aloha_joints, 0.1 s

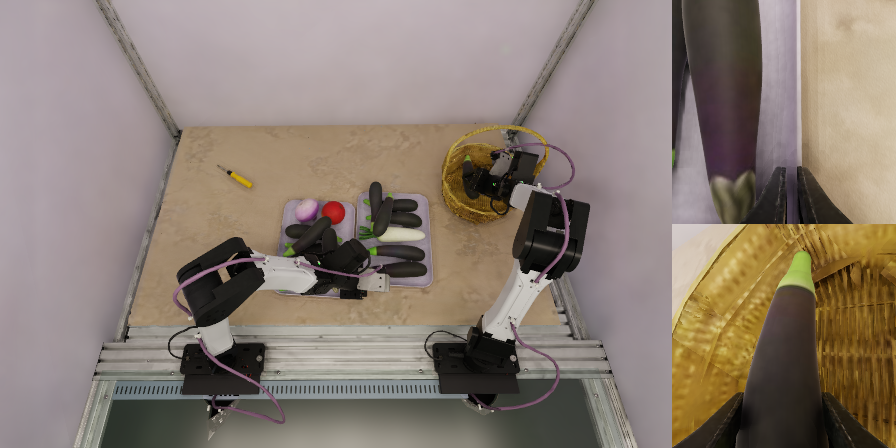R joints -17 115 69 -2 -31 9, 496 -370 69, 70 32 -64, -5 -87 -49, 38. L joints -59 103 47 3 9 37, 193 -59 20, 18 -59 -79, -96 6 -27, 9. Camera -158 18 954, 49 1 -87, 0 -100 -1
[-1.037, 1.789, 0.820, 0.052, 0.154, 0.646, 0.10, -0.304, 2.003, 1.211, -0.042, -0.545, 0.165, 0.41]

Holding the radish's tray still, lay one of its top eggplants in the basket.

[-1.031, 1.793, 0.821, 0.018, 0.170, 0.653, 0.04, -0.307, 2.033, 1.171, 0.004, -0.566, 0.169, 0.00]
